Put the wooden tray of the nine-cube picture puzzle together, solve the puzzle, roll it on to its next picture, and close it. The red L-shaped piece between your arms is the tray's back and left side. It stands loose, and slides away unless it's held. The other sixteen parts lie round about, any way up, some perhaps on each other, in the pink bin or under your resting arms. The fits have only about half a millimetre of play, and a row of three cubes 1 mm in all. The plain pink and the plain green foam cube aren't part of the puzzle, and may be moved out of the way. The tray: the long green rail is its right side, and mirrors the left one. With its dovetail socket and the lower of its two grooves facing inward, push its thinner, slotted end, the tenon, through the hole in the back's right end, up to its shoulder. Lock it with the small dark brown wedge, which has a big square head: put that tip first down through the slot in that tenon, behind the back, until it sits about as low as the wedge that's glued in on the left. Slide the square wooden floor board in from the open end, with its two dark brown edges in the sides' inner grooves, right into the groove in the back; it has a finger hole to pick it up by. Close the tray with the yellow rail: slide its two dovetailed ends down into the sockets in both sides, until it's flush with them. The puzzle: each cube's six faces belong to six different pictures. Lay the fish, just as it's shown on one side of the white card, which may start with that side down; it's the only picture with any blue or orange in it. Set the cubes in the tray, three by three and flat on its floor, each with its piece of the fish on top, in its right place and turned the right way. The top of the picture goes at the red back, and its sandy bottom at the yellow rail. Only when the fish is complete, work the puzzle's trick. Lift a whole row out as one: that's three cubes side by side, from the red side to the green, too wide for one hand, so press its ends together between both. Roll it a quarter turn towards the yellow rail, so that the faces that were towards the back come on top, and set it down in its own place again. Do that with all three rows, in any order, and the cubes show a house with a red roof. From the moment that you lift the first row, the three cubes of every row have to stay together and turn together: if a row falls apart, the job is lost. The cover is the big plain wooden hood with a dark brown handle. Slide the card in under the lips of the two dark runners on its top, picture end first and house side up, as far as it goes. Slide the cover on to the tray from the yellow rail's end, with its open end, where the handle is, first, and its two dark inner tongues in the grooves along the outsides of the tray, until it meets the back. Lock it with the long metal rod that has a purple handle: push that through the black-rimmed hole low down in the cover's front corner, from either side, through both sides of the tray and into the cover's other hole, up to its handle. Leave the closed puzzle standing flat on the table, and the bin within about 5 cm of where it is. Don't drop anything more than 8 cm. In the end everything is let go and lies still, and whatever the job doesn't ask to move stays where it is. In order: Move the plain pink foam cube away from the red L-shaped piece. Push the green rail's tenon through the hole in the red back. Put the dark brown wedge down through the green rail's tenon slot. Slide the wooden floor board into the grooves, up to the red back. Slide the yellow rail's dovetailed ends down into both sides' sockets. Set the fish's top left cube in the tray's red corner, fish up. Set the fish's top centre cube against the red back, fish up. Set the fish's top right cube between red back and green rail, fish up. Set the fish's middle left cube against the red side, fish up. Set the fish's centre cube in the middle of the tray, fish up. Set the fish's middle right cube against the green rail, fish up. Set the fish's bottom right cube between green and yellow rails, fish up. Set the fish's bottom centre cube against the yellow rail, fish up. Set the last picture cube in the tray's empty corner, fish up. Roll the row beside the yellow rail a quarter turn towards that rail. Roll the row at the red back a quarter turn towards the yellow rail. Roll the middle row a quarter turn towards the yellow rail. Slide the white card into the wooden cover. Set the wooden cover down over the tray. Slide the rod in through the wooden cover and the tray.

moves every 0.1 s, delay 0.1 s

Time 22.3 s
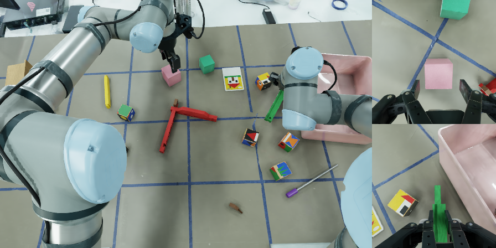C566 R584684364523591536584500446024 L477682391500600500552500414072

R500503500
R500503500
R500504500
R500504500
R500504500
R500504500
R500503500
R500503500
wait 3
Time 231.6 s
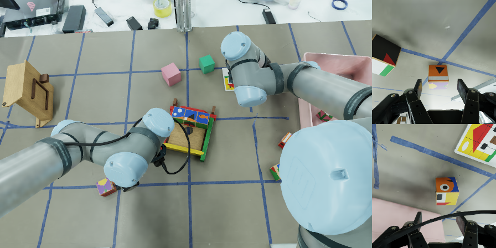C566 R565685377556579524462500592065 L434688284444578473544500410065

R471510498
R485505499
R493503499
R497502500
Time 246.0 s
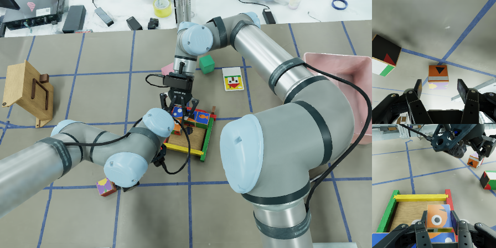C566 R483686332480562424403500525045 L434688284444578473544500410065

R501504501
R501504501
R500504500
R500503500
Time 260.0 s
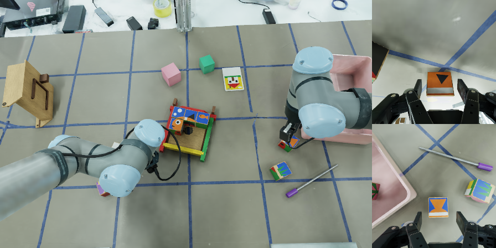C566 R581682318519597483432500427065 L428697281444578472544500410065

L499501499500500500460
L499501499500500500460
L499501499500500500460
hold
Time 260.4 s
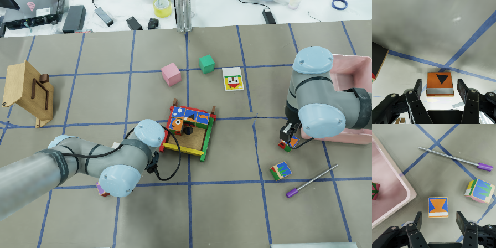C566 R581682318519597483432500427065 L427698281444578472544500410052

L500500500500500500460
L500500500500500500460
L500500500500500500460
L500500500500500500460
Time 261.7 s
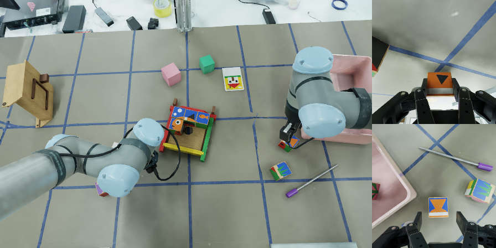C566 R581682318519597483432500427065 L427693281444578472544500410045

L517434512
L524430517
L529428520
L533426522
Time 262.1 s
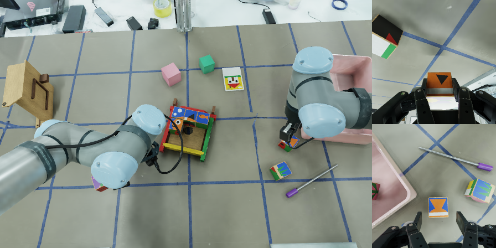C566 R581682318519597483432500427065 L432675285444578472544500410045

L535426523
L536426524
L537426524
L528443518
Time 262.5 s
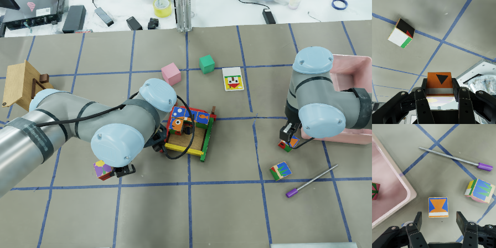C566 R581682318519597483432500427065 L441658291444578472544500410045

L519461512
L511478507
L506489503
L503494502
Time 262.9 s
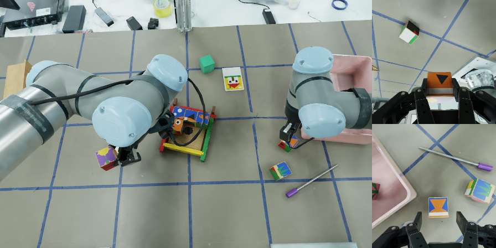C566 R581682318519597483432500427065 L444651293444578472544500410045

L502497501
L502498500
hold
hold
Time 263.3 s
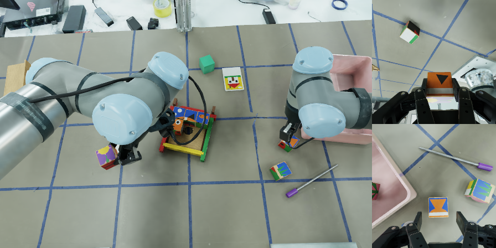C566 R581682318519597483432500427065 L445650293445578472544500410045

hold
L502501500499500499490
L506507500497500495490
L511515499495500490490
L519525499492501484490
L528534500489502477490
L537542501487503470490
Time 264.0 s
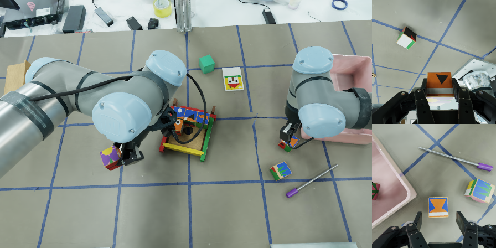C566 R581682318519597483432500427065 L448654293452582469544492410045

L546547504487504463490
L553548509488505456490
L560547516490507451490
L565543523494509447490
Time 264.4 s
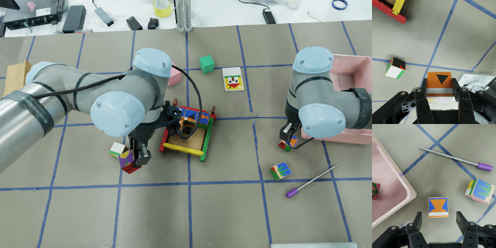C566 R581682318519597483432500427065 L461667294483590459532466411045

L568536531498510444490
L568528538503511442490
L565519544508511442490
L560510549513511443490
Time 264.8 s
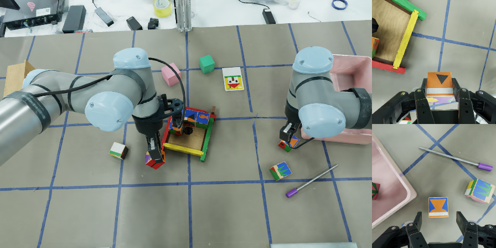C566 R581682318519597483432500427065 L478675302522588459505457410045

L553502552518510445490
L546494553521509449490
L538489552523508454490
L529485548523506459490
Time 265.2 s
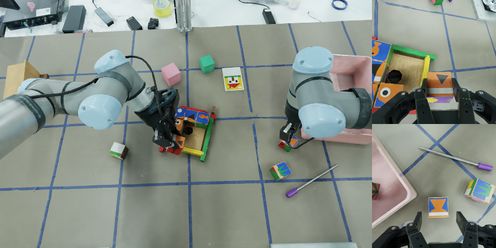C566 R581682318519597483432500427065 L489675313553578468484471405045

L522483542522505466490
L515484535519503473490
L509488525514502480490
L505492516509501487490
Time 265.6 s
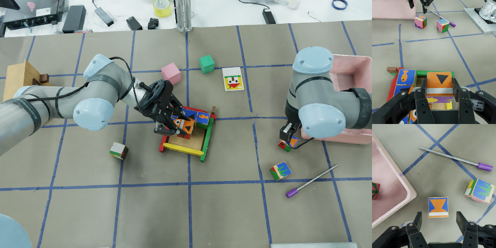C566 R581682318519597483432500427065 L494671323572566478476494403045

L502496509505501493490
L501498505503500496490
L500499502
hold
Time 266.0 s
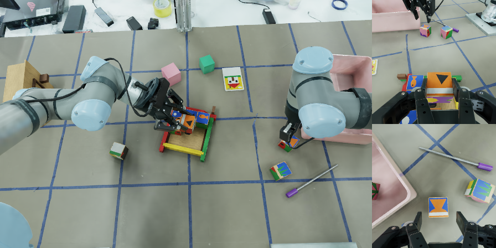C566 R581682318519597483432500427065 L495670325576562480475500403045

hold
hold
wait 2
L500518500
L500549499
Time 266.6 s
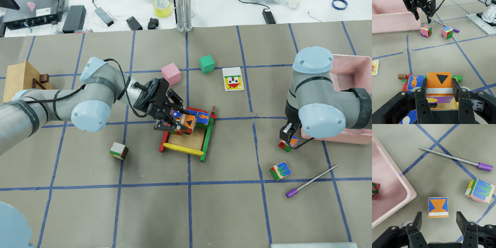C566 R581682318519597483432500427065 L495671325576562481475500403045

L500565498
L500558497
L500542497
L500525498
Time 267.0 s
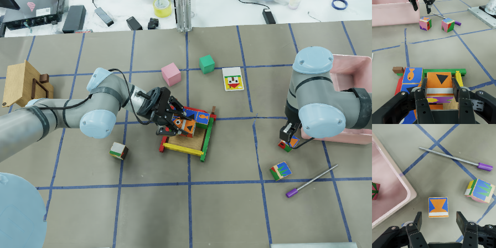C566 R581682318519597483432500427065 L495684325576562481475500403045

L500513499
L500507499
L500503500
hold
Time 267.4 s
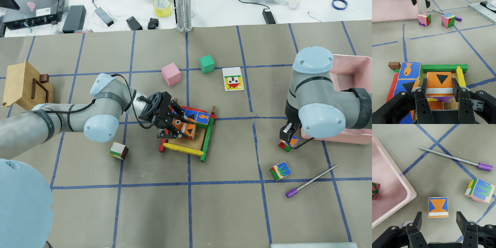C566 R581682318519597483432500427065 L495686325576562481475500403045

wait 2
L500502500
L499503501
L499503501
L498503501
L499503501
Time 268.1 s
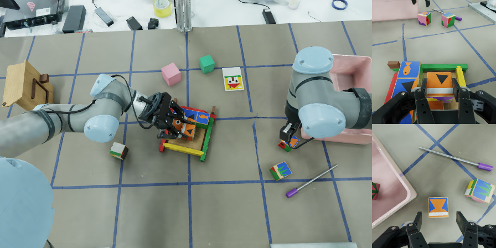C566 R581682318519597483432500427065 L495687325576562480475500403045

L499503501
L499503501
L499503501
L500504501
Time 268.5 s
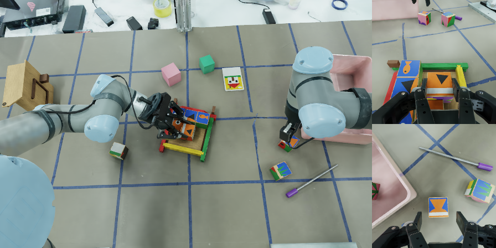C566 R581682318519597483432500427065 L494687325576562480475500403045

L500504500
L500504500
L500504500
L500504500
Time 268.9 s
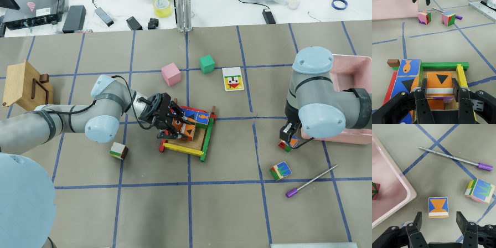C566 R581682318519597483432500427065 L494688325576562481475500403045

L500504500
L500504500
L500505500
L500504499
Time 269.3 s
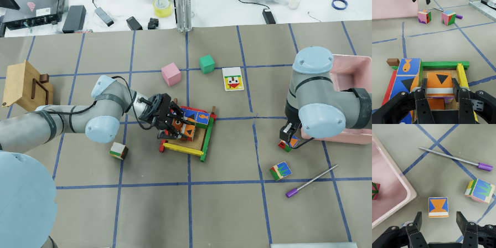C566 R581682318519597483432500427065 L494689325576562481475500403045

L500505499
L500505499
L500504499
L500503500
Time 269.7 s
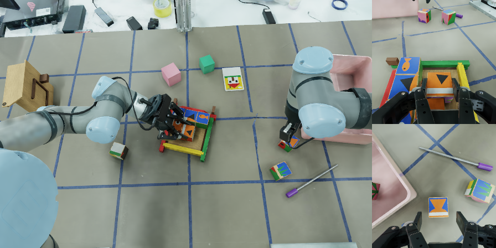C566 R581682318519597483432500427065 L494690325576562481475500403045

L500502500
hold
hold
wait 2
L500501500500500500514
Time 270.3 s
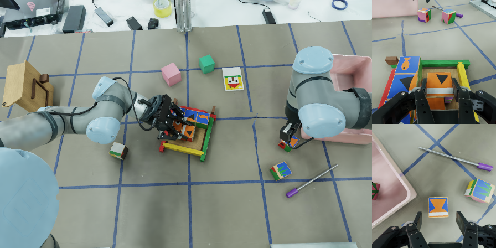C566 R581682318519597483432500427065 L494690325576562481475500403045

L500501500500500500505
L500500500500500500505
L500500500500500500505
L500500500500500500505
